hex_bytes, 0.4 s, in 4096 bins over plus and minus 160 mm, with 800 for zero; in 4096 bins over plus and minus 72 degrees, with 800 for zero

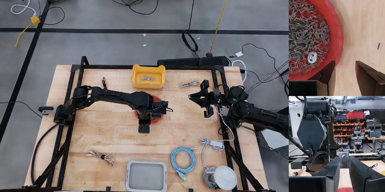R 217 779 358, -99 -14 3, 3 1 100, 8. L 4 934 299, 8 100 -1, -4 0 -100, 19. Camera 1015, 0 91 43, 100 0 0

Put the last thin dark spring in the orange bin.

8357ED7F97FF7FC7FEFFF81DA97A6E7F37AC8E2C47
